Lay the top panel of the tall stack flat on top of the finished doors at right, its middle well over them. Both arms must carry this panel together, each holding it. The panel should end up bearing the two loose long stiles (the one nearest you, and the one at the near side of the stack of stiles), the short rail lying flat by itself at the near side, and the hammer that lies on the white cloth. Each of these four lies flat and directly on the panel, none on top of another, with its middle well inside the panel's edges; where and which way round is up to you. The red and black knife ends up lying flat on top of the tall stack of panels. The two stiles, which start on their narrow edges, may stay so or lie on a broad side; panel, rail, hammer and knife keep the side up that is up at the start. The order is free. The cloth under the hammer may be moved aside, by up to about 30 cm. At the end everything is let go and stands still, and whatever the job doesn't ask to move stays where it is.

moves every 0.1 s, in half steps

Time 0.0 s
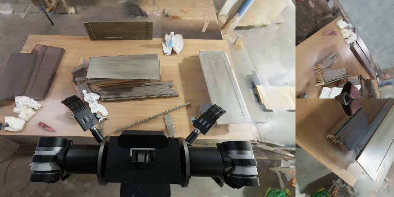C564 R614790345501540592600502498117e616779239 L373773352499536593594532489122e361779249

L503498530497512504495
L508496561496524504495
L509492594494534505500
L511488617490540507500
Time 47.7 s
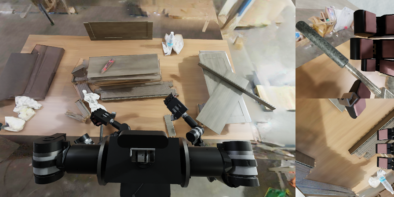C564 R554795371438577514517495598077e606780246 L396821351480579558598513515000e397780282

L596506559500544500500
L604504560500548500500
L605504555500548500500e525498479
L605504546500548500500e522502467
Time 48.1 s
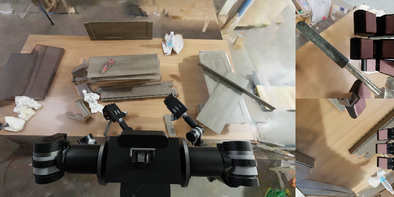C564 R554795371438577514517495598077e606780246 L419822364502579562597513479000e400780281

L602508534500548500500
L600504526500548500500
L598504518500548500500
L597504506500548500500e488508457
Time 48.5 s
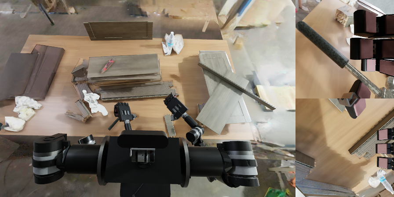C564 R554795371438577514517495598077e606780246 L441823369525579557583513445000e398780278

L594502496500548500500e487508446
L590506478499548498500
L589502476500548500500
L584508476500546500500e475504472
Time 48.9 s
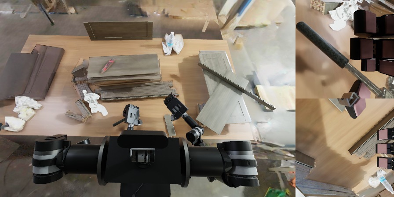C564 R554795371438577514517495598077e606780246 L462824365544578544557513419000e393782272

L582514477500544500500e482504469
L547544483498526501500
L520564495500512500500
L506552499e521498488
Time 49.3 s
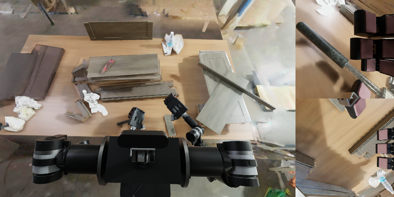C564 R554795371438577514517495598077e606780246 L471833363551578535542513410000e392782270

L501534502e527498473
L498520496
L499504498
hold
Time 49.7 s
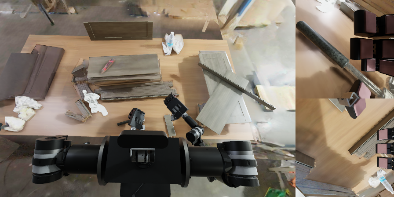C564 R554795371438577514517495598077e606780246 L471837363551579535542513410000e395782266

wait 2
L502498499500500500518
L502498499500500500518
L501498497500500500525e515496472
L501498497500500500516e519496466
